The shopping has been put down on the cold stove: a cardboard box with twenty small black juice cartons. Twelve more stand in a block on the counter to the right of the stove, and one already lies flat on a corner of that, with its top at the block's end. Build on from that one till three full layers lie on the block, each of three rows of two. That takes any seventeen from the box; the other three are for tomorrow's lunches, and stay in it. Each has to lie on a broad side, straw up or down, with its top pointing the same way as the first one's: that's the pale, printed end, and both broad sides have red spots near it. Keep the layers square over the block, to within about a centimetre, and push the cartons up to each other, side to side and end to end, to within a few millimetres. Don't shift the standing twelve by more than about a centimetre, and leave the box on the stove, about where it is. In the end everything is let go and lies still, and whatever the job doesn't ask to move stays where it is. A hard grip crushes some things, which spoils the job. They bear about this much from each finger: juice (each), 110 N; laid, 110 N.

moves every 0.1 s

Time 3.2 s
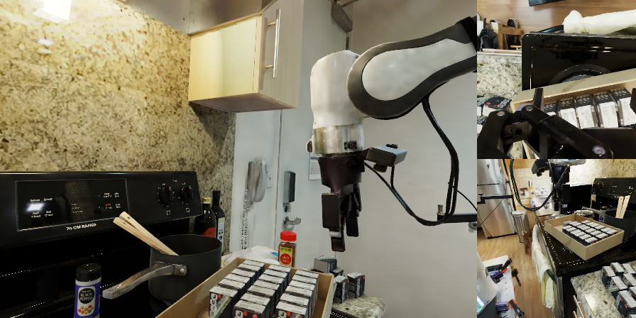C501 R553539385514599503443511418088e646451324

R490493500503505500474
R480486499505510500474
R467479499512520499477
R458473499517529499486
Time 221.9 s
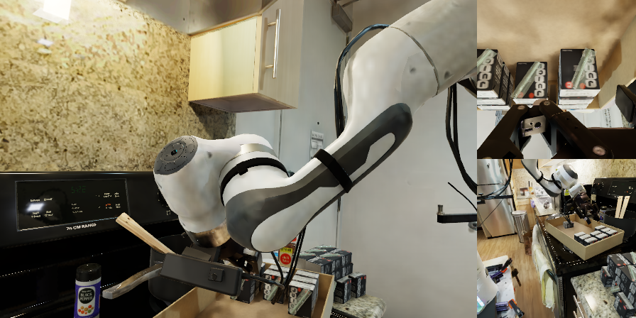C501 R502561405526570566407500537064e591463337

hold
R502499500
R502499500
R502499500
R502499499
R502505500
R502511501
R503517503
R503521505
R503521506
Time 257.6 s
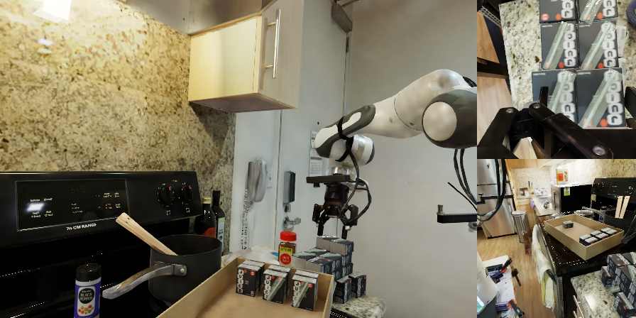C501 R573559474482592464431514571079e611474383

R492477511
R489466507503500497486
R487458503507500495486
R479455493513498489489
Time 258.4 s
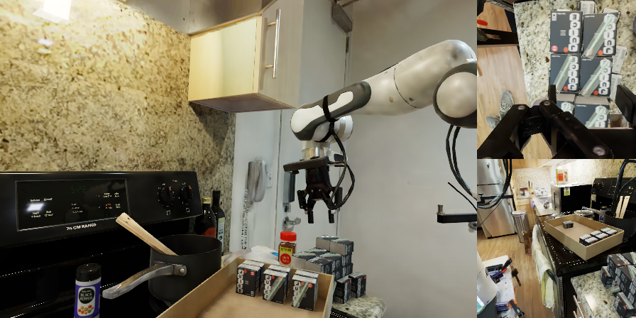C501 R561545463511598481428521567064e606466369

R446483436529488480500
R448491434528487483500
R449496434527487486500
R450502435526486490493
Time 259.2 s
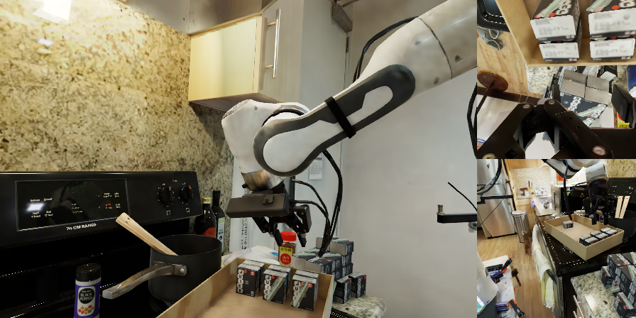C501 R535549423543585532419520555057e606457344

R450520442526484502500
R456526454527483503500
R462530465527483504500
R471525483521486505500
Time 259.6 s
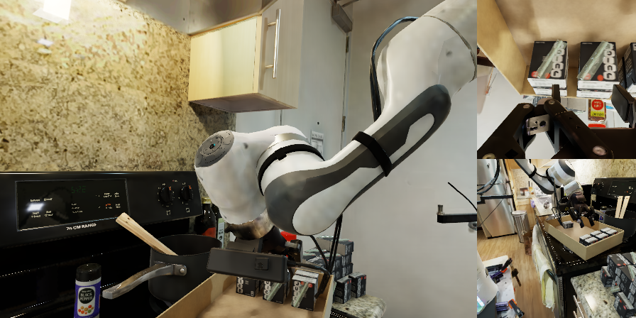C501 R525559405538568563411509544057e603457338

R478520497515490506500
R482508504508494506500
R482499506504496507500
R481494503501497507500
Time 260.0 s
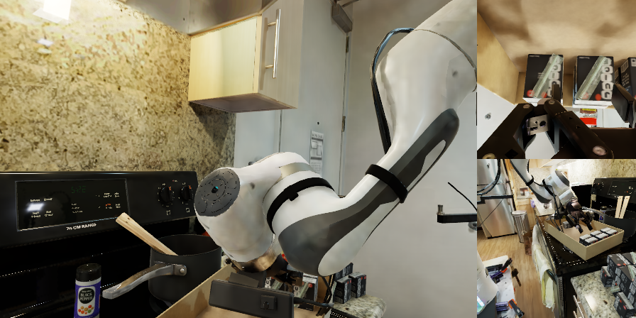C501 R525564405535562571408506540057e601458337

R481493502500497507500
R481494501500497507500
R481493501500497507500
R485493501500498506500
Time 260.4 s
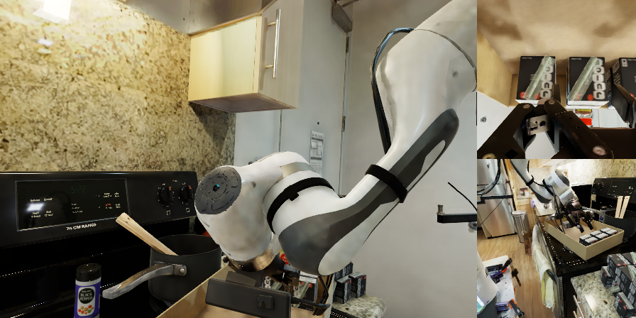C501 R522564405531563571408503538057e601458337

R490493501500499504500
R494495500
R497498500
R499500499
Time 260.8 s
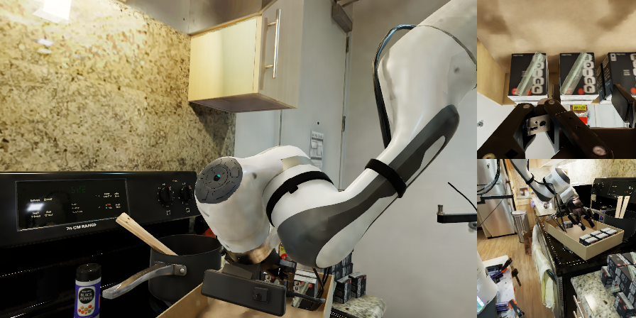C501 R520563405529564571407500538057e602458337

hold
hold
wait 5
R502507501
R502513502
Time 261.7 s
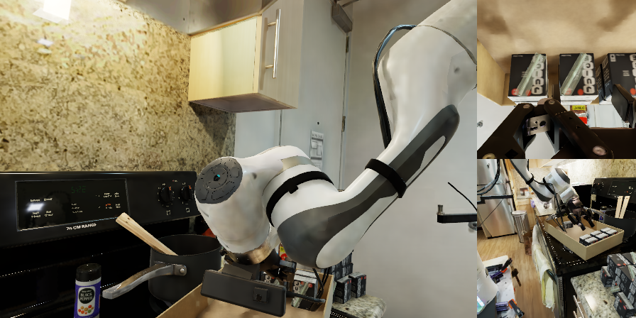C501 R520563405529564571407500538057e601458337

R503518505
R504522507
R504521509
R504518510
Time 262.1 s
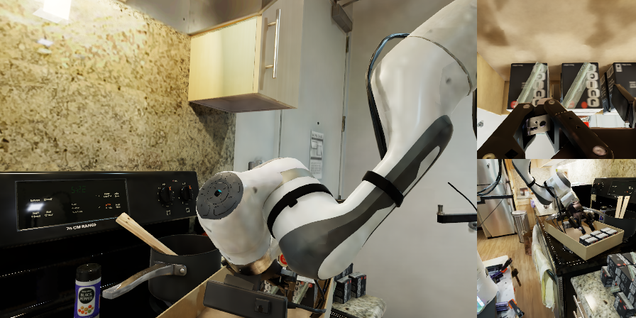C501 R521568407530563572407501538057e599459338

R503513509
R503509509
R502506506
R501504504
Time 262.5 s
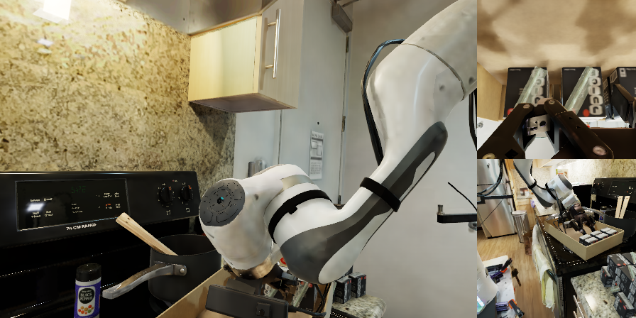C501 R522570409530563571407501538057e599459339

R501504502
R500503502
R501503502
R501503502
R501503501
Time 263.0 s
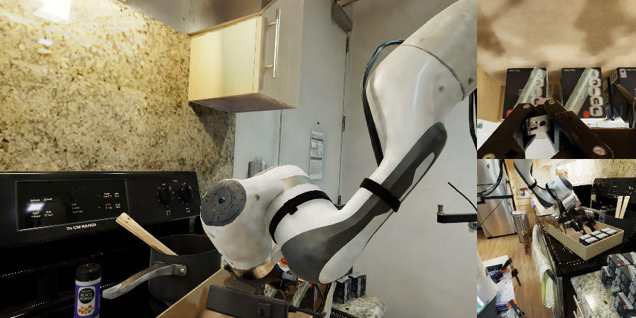C501 R522570409529564571407500538057e599459339

R500502500
hold
hold
hold
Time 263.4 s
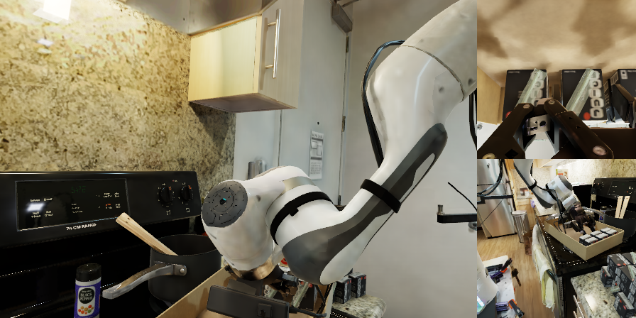C501 R522571410529564571407500537057e599459339

hold
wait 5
R501500503
R501501505
R503502508
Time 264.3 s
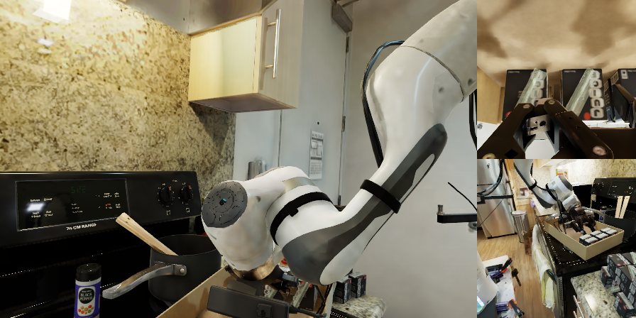C501 R522571410529564571407500538057e598459339

R503503510
R504504512
R506504514
R505504511
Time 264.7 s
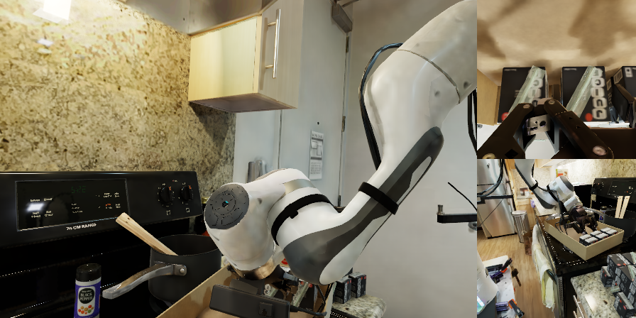C501 R523571413530563572408500538057e598460340

R504503508
R501501503
R500501500
R499500498
R499500497
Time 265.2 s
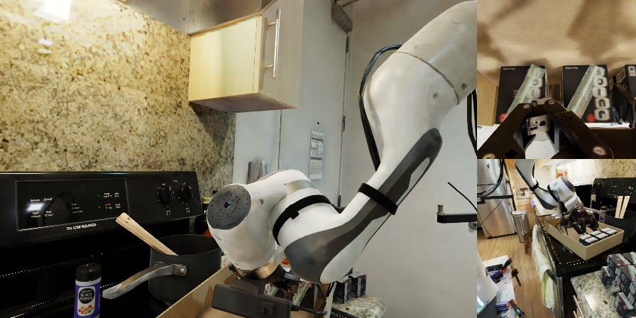C501 R524572414530563572408500538057e598460340

R499500497499499500480
R499500497499499500480
R499500497499499500483
R499500498499499500489
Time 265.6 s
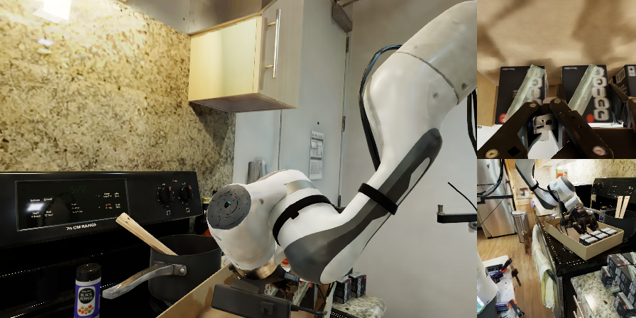C501 R524572414529563572408500538048e598460340

R499500498499499500489
R499500498499499500489
R499500498
R499500498
R499500498
R500500498
R493489493500500502490
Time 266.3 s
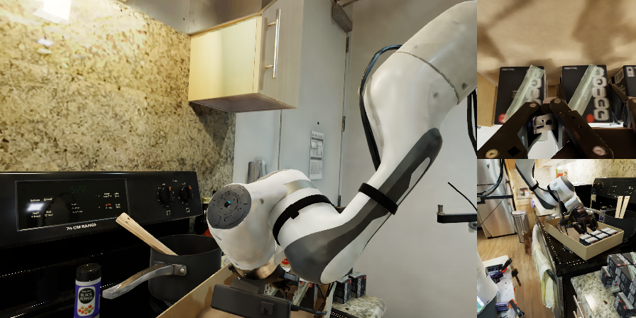C501 R523572414529563572407500537048e598459340

R487479488500500503490
R487465487499501503490
R491454488498503503490
R499438495494505502490
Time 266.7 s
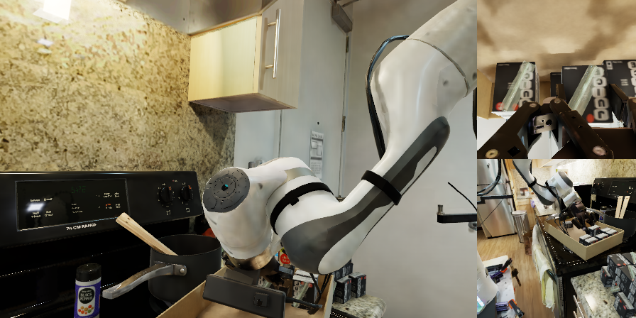C501 R519566410525566571407497536048e602458339

R505427500491507502490
R517419517482510505490
R528417533474513507490
R544430552466515512490
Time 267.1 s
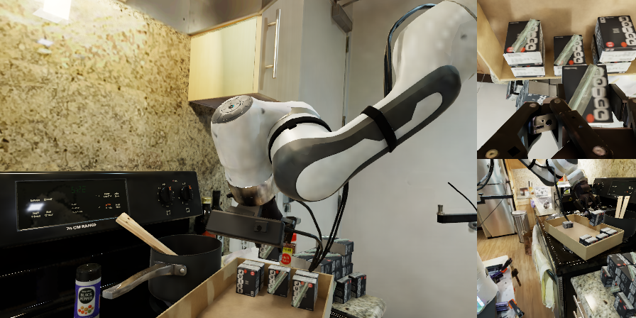C501 R522545413526579555410499543048e612454339

R555444563461517516490
R562468565459517521490
R563486561458517523490
R560501554458516526490
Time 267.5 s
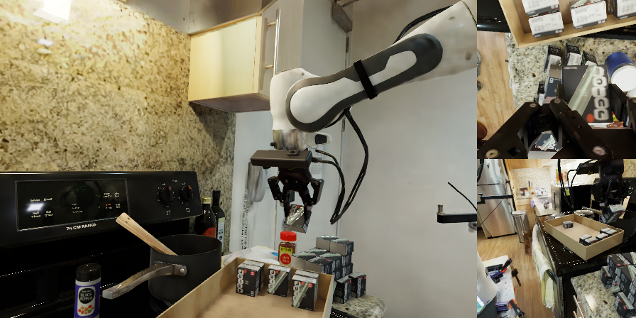C501 R541535434513598513419503558048e621452345

R556508549458515529490
R547516545460513530490
R541522543462511530490
R531528538468508526490
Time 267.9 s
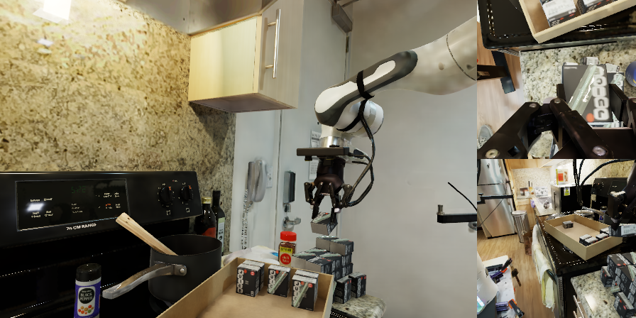C501 R560540446481594473427505568048e620455355

R523532535472506523490
R510527526481503516490
R502520519487501510490
R494508511492499505490
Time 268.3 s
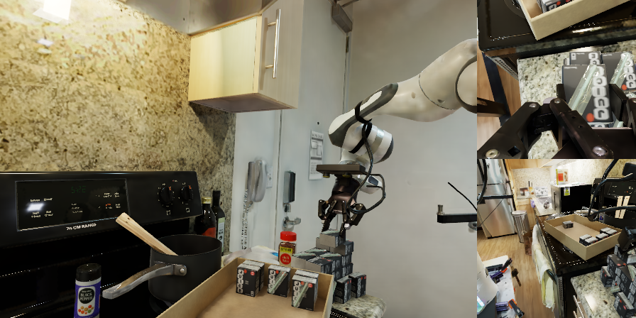C501 R567551454464583457430506571048e615462369

R490496505495499502490
R490490503497499501490
R492488502
R493489500497500501490
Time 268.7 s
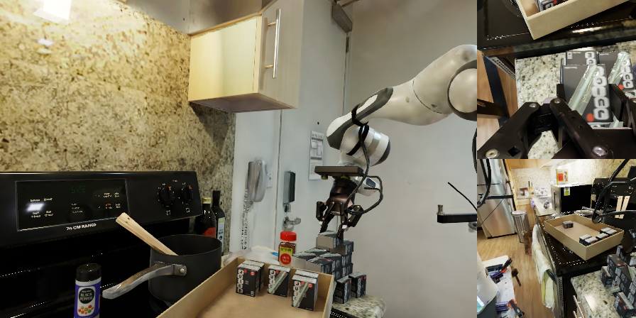C501 R566551455464582456429506570048e614464371

R494491499497500501490
R496494500
R498497501
hold
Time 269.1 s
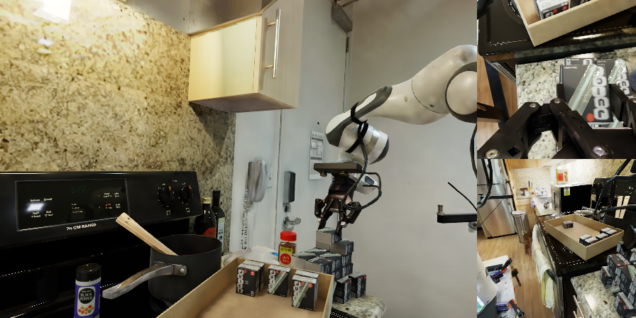C501 R565549454463581454428506569048e614464372

hold
hold
hold
hold
